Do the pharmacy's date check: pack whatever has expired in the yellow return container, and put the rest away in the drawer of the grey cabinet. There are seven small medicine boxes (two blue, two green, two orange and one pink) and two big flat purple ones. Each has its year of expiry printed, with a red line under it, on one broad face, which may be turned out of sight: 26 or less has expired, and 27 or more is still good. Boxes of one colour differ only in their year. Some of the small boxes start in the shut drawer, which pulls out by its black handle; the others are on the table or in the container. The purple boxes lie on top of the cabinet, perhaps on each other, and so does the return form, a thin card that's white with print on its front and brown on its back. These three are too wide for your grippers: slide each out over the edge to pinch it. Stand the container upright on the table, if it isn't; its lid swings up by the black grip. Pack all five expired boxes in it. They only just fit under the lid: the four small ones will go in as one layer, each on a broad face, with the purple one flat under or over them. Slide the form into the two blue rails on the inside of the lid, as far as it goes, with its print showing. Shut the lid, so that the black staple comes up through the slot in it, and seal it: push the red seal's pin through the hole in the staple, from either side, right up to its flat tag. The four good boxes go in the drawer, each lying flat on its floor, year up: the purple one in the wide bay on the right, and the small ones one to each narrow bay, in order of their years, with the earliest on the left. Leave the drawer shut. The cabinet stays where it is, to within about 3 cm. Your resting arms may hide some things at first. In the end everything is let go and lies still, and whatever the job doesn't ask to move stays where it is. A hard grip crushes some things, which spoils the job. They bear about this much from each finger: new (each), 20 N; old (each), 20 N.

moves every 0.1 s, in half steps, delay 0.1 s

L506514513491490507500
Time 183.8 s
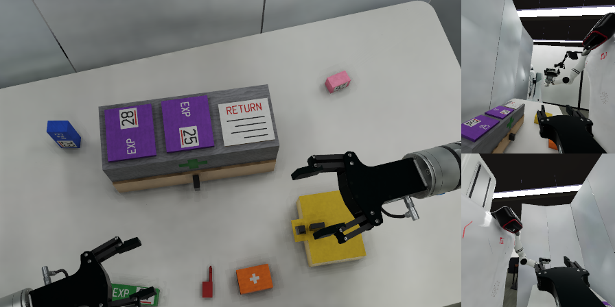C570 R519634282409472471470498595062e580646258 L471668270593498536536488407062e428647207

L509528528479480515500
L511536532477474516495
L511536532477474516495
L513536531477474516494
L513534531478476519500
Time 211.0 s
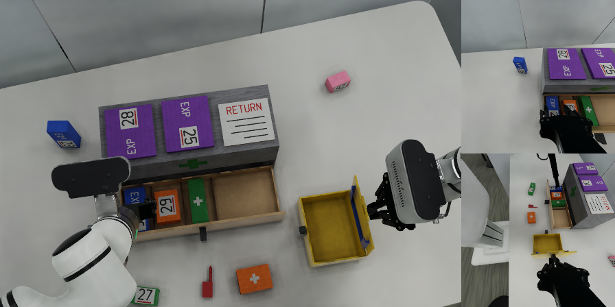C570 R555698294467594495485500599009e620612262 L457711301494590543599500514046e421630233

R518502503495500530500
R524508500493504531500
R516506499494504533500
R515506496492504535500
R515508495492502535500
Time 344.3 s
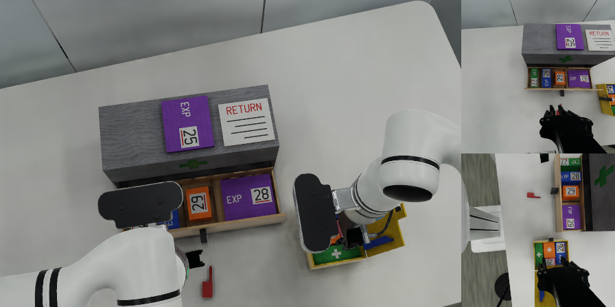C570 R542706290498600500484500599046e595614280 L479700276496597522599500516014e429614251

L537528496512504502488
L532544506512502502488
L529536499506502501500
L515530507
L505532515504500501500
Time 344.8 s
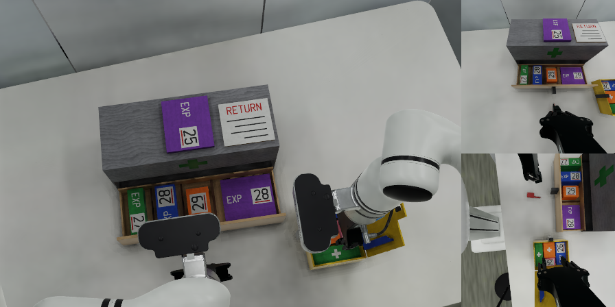C570 R542706290498600500484500599046e595614280 L487708275495595531599500514000e438622251

L504530513
L505526509
L503520509
L501516506
L501512506502500500500
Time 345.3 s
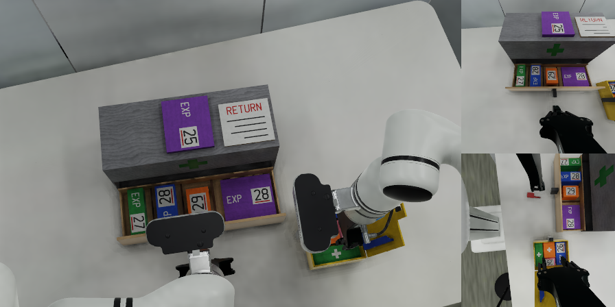C570 R542706290498600500484500599046e595614280 L488715278495594533599500514000e440625250

L501512506
L501512504
L501512506
L501510504
L502506502
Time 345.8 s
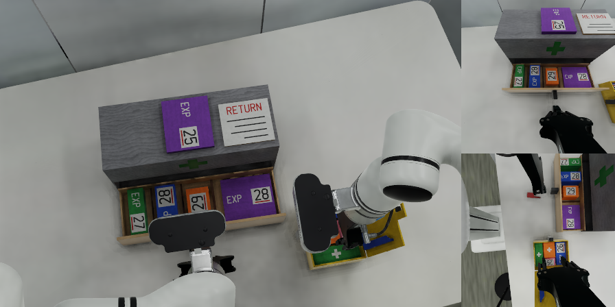C570 R542706290498600500484500599046e595614280 L488717279495594533599500514000e441627250

Le501510494
hold
hold
hold
hold
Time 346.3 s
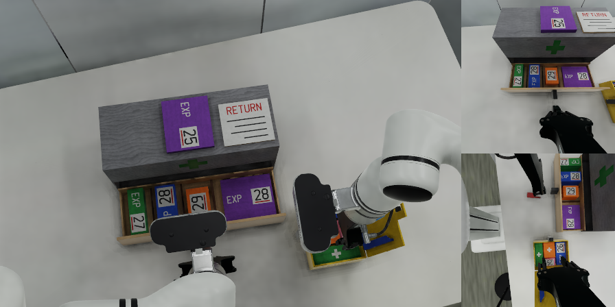C570 R542706290498600500484500599046e595614280 L488718279495594533599500514000e441627249

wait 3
L497500516
L495500530
L492498545
L491498553
L489498563
L491498563
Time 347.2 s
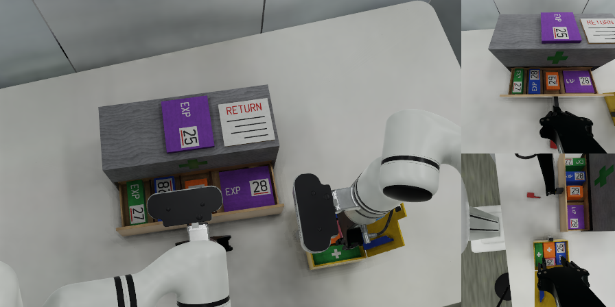C570 R542706290498600500484500599046e595614280 L486718291495594533599500514000e441625251

L495498540
L496498532
L496498536
L497496540
L500498524
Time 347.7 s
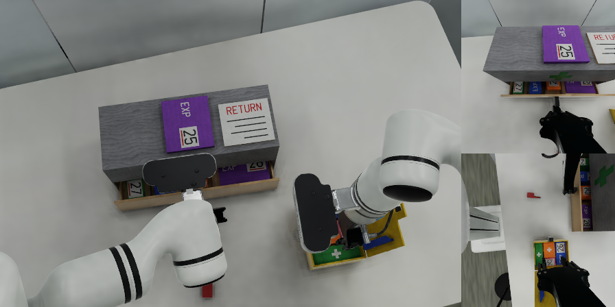C570 R542706290498600500484500599046e595614280 L485718300495594533599501514000e443623253

L501498518
L501500518
L501498518
L502498514
L502498513
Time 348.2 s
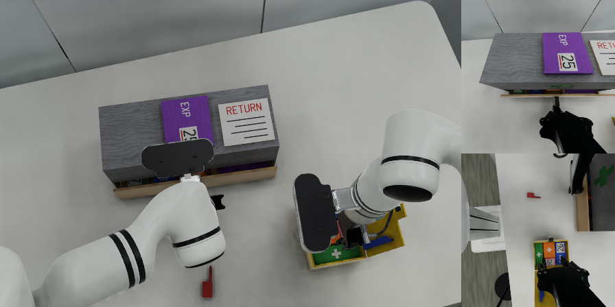C570 R542706290498600500484500599046e595614280 L484718305495594533599501514000e444622254

L502498513
L502498514
L502498514
L503498509
L504500503
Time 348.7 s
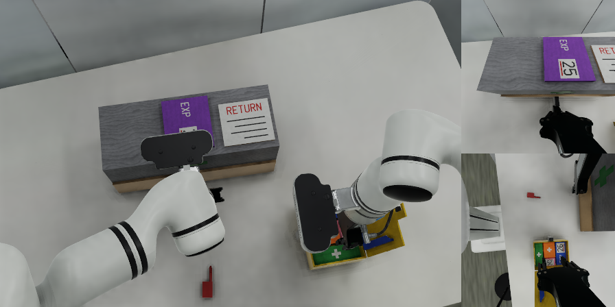C570 R542706290498600500484500599046e595614280 L484718307495594533599501514000e445621254

L504498503
L502498502e499490504
L502498502
L501498504
hold
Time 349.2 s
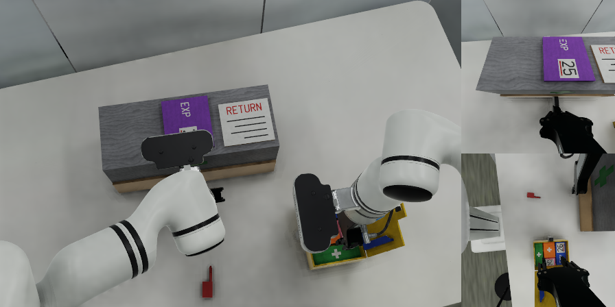C570 R542706290498600500484500599046e595614280 L484718307495594533599500514000e445621255

hold
L502474488502498500500
L505450472
L503444474503494496500
L498446486503486492500
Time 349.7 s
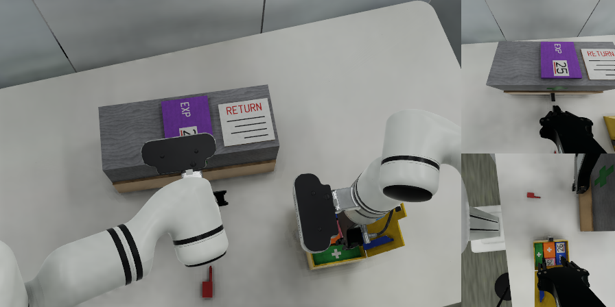C570 R542706290498600500484500599046e595614280 L485711304495594534599499516000e443618255

L495450495504478490500
L496454501504474489500
L497460508504470487500
L496464511507468485500
L496468511507468485500
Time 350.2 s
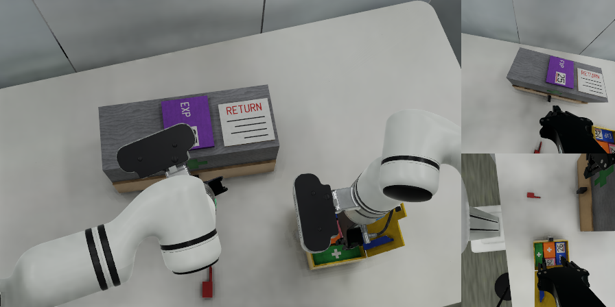C570 R542706290498600500484500599046e595614280 L486698305498592539592486538000e438614255

L496468511505468485500
L496466511505468485500e491486503
L496466513505468485500e493484503
L497470518507470485500
L497474520507470485500
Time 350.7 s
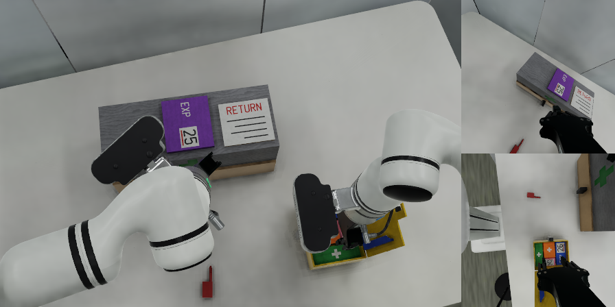C570 R542706290498600500484500599046e595614280 L485688311499589545571469564000e437613255

L496482526505468485500
L494490533505468485500
L493498541505468485500
L494502546505468485500
L493506550507468485500
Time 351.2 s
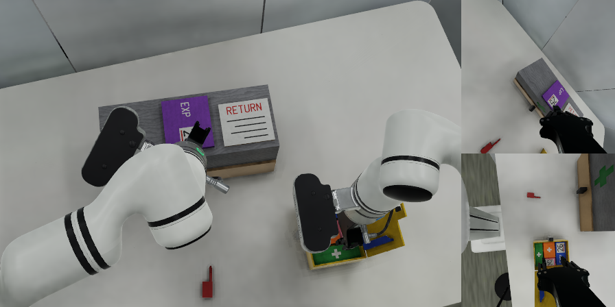C570 R542706290498600500484500599046e595614280 L482685322497587550543456579000e439614255

L495508552507470483500
L495508552505470483500
L495508552505468485500
L498508548507472485500
L499506538504478487500
